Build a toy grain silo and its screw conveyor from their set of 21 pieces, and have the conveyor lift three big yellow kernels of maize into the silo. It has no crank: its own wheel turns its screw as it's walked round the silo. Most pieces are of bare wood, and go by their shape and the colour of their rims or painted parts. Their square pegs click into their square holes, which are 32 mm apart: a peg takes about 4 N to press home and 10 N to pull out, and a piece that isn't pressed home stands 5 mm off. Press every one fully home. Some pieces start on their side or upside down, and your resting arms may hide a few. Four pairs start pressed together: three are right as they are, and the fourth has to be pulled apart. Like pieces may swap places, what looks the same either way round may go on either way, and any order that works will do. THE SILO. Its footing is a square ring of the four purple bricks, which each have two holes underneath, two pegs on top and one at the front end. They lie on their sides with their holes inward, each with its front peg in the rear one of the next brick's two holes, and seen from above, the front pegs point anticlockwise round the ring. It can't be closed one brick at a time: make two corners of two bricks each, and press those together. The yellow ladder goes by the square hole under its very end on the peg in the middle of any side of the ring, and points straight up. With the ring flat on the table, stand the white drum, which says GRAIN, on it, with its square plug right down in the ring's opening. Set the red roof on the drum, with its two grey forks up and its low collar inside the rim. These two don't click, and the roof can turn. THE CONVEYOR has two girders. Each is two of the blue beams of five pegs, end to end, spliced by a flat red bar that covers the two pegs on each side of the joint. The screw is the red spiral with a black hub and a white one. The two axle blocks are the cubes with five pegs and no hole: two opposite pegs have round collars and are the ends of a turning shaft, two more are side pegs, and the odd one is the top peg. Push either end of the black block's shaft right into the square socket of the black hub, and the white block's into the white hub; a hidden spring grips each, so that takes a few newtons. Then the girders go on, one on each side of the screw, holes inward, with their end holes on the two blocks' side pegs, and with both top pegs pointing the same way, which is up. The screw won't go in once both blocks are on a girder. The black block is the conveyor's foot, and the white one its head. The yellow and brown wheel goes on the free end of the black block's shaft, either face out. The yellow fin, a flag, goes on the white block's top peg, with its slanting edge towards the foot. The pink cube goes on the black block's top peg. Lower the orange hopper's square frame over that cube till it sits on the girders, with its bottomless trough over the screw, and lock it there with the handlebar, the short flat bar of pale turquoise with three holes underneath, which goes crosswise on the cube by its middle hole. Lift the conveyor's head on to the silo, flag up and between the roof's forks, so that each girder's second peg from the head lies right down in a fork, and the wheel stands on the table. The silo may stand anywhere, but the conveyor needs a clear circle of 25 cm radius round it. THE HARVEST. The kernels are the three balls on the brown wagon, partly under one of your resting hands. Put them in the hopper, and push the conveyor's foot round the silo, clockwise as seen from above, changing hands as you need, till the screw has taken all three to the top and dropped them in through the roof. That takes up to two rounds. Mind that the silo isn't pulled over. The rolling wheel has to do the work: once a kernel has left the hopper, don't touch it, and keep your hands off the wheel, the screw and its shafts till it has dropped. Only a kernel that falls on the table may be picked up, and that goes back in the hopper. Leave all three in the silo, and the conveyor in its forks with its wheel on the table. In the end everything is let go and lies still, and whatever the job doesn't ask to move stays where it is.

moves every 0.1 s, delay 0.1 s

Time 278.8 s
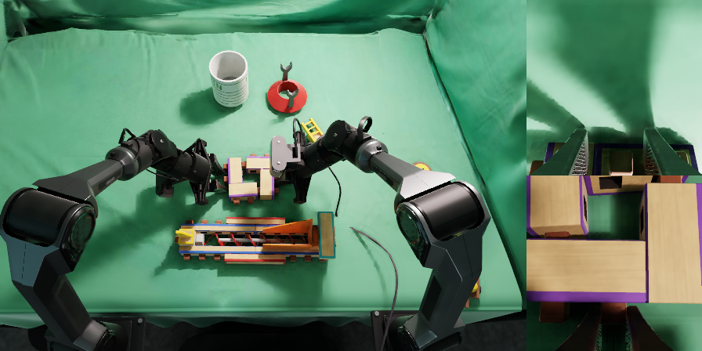C568 R510716334449586502498497600013 L478715331550587501493503600032

L501498502
L501498502
L501499502
hold
hold
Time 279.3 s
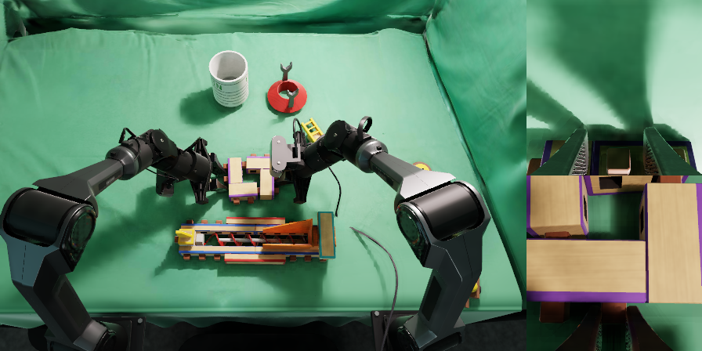C568 R510716334449586502498497600013 L478715331550587501493503600032

hold
hold
L500500500500500500469
L500500500500500500469
L500500500500500500485
L501499498
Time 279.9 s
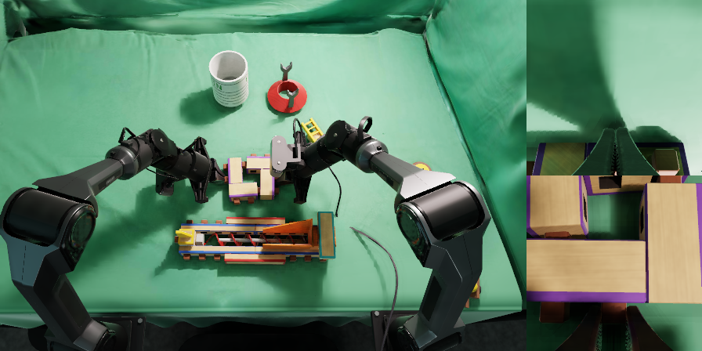C568 R510716334449586502498497600013 L478715332549587503492502600000

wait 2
L501488498
L501477498
L493475501500504500500
L486476503500508500500
L487496503500506500500
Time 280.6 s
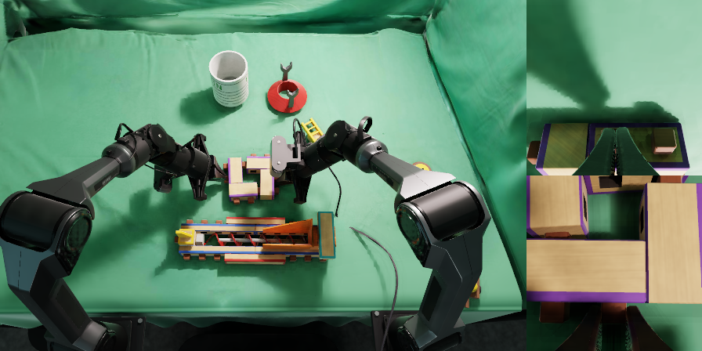C568 R510716334449586502498497600013 L478709332550586500496502600000

L490516502500504501500
L493523501
L497524500
L497516501
L497509501
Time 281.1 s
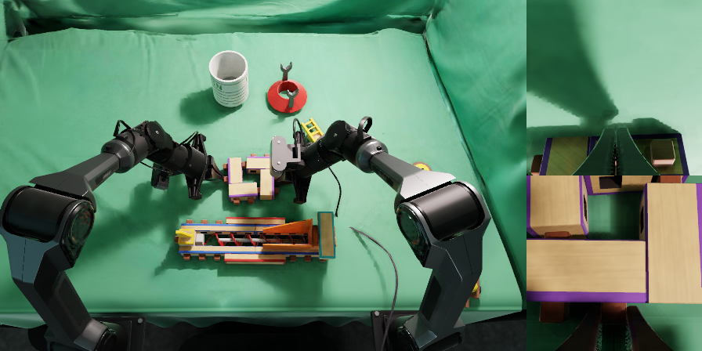C568 R510716334449586502498497600013 L476714333550587498501502600000

L496505500
L496504499
L496504499
L496504499
L496503499
L497502500
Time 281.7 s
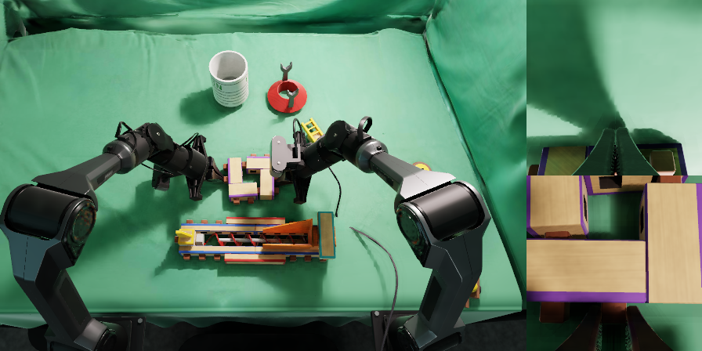C568 R510716334449586502498497600013 L476715332550587498501502600000

L498501501
L498500501
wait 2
L496486501505504501540
L493471501511509502540
L486449498519516504540
L481434496525522506540
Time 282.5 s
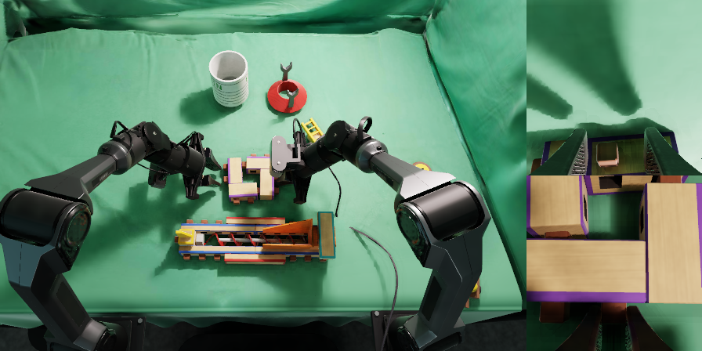C568 R510716334449586502498497600013 L474708334548588504506491599046

L475427489527525509540
L471427484527525512527
L468431482527522514511
L466435481526520514500
L469446482522516513500
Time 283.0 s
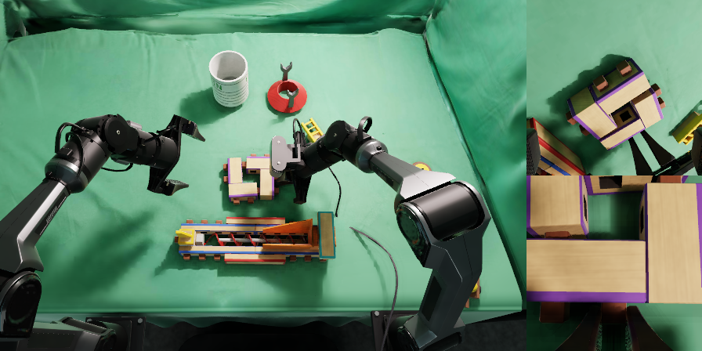C568 R510716334449586502498497600013 L463679330538589525540459582090

L473456484518512512500
L480469488513508509500
L485477492510506507500
L491485495506504505500
L495491497503502503500
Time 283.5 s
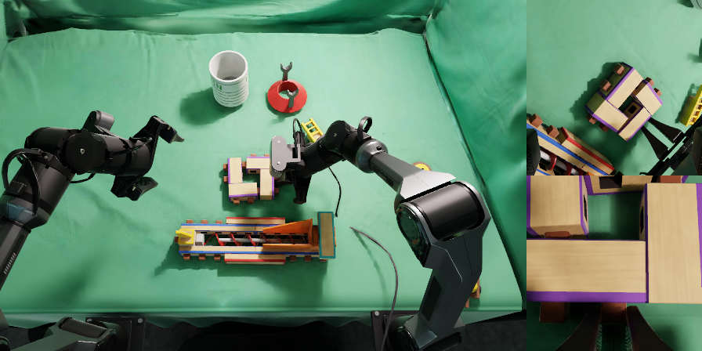C568 R510716334449586502498497600013 L456667325532588536553452570090

L497494499
L498494499
L498494499
L498494499
L499494500
L499496500
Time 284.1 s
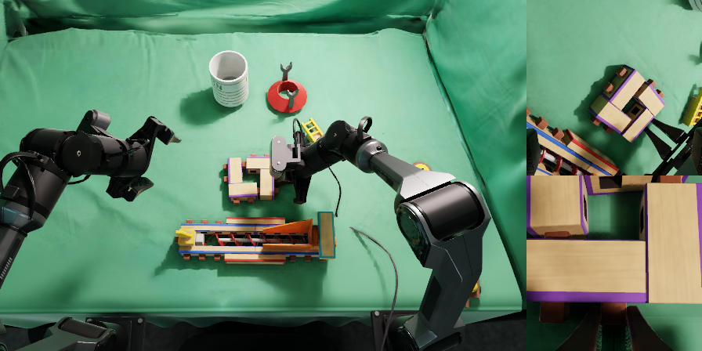C568 R510716334449586502498497600013 L455666324531588536555452569090

L500498500
hold
hold
hold
R501486500 L506509504494496496460
R502472500 L512519507489492493460
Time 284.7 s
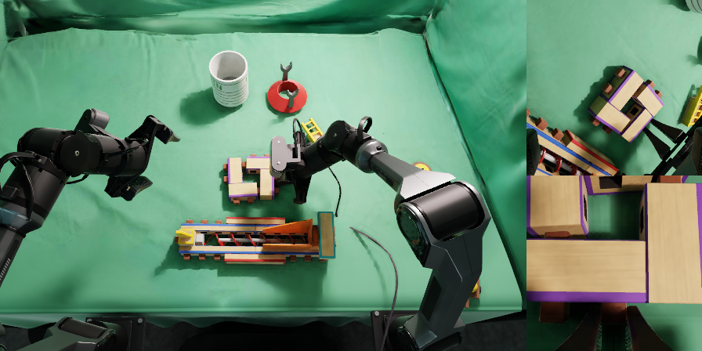C568 R510716334449586502498497600013 L454665325530588537555452568082

R503482500 L519534511481485489460
R502493504 L524544513475480486476
R500505506503500500490 L525549515472476484489
R498510506 L525550515471474484500
R498508506503501501490 L522550513472473486500
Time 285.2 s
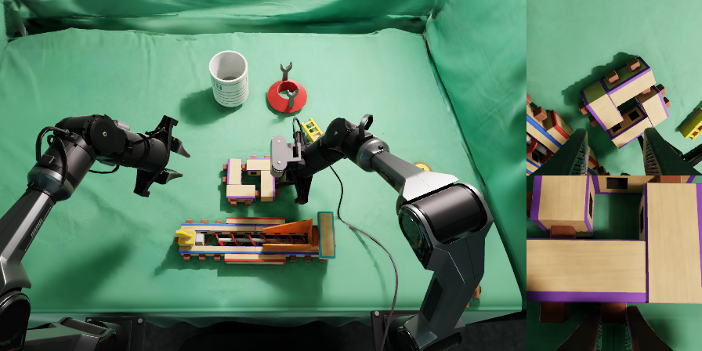C568 R511714332450587499496499600013 L462680327538591518533469589032

R499502505503502501490 L520550512472473488500
R501500504 L519547510476475490500
R501500504 L518545507479478492500
R501500504 L516537505487486495500
R501500504 L513531502493492498500
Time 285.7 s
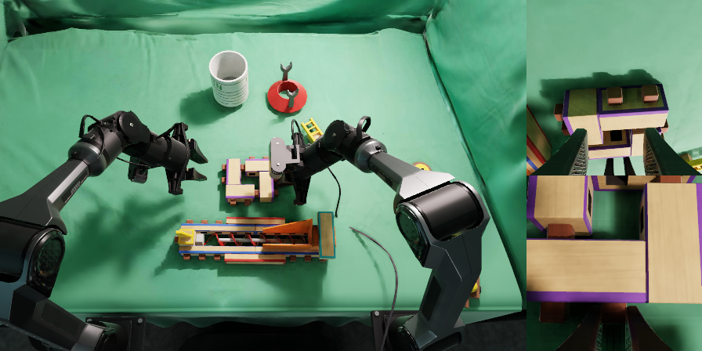C568 R510715333449586500496498600013 L470700331549587502497499600032

R502500503 L509520499497496499500
R502500503 L506512498498498500500
R501500502 L504508497
L503507497
L502506497
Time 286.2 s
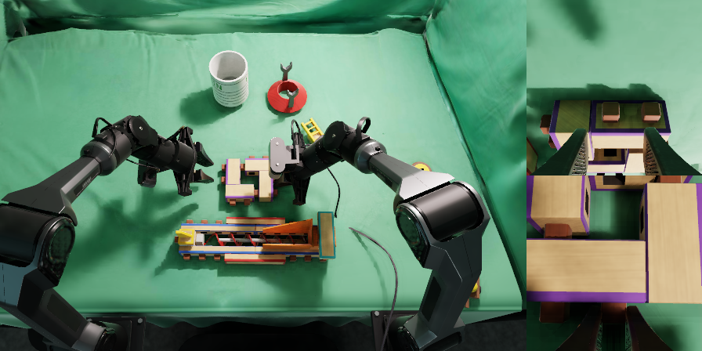C568 R510716333449586501497497600013 L472704332549587502495501600032

L502506497
L502506497
L501504498
L501502499
hold
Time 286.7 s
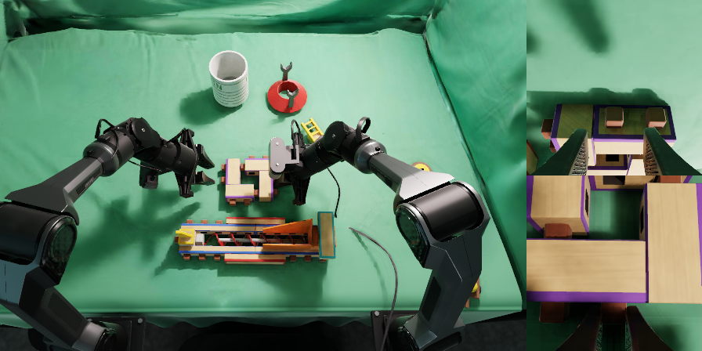C568 R510716333449586501497497600013 L472705331549587501495502600032

hold
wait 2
L505512500500502499500
L510525500500505499500
L513528499500505499500
L513525499501504500500
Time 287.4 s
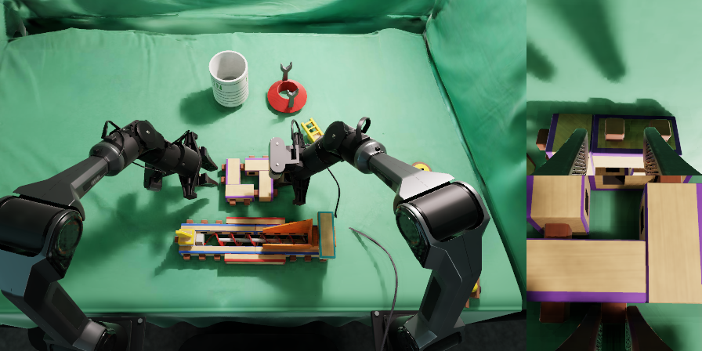C568 R510716333449586501497497600013 L474710331550587499496503600032

L509514500
L504506501
hold
hold
hold
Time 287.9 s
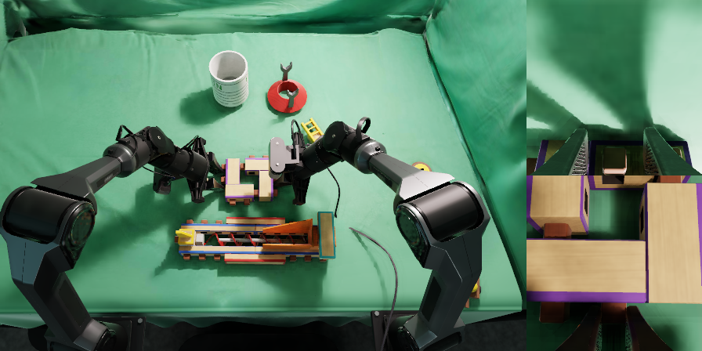C568 R510716333449586501497497600013 L477715331550587499497503600032

L500499500501501500469
L500499500501501500469
L500500500500501500485
L500500500500500500489
L500499500500500500489
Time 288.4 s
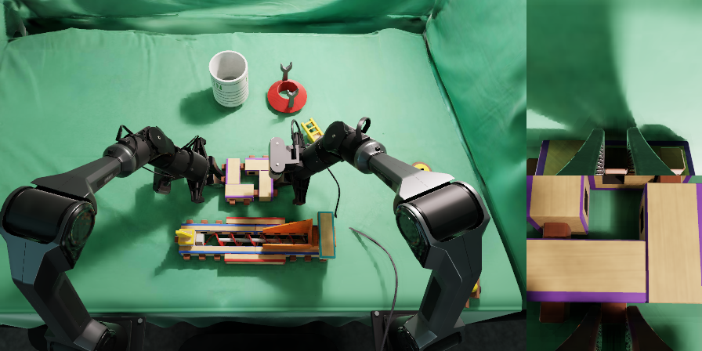C568 R510716333449586501497497600013 L477715331550587499498502600012

L500500500500500500489
L500483500
L499466500
L496479503500501500490
L492498507
L495514506
L498520505
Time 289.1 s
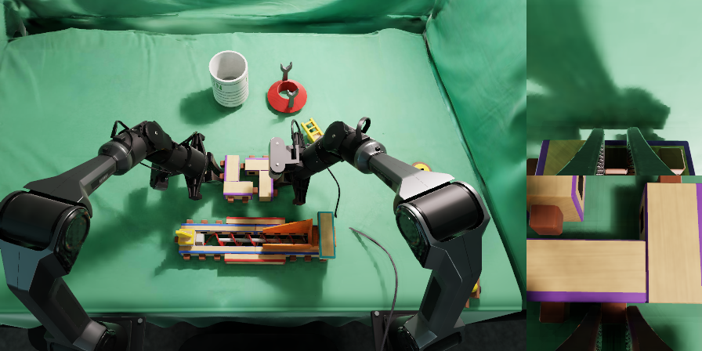C568 R510716333449586501497497600013 L476712331549587498500503600012

L500513505
L500506504
L499502502500499500492
L499501502
hold
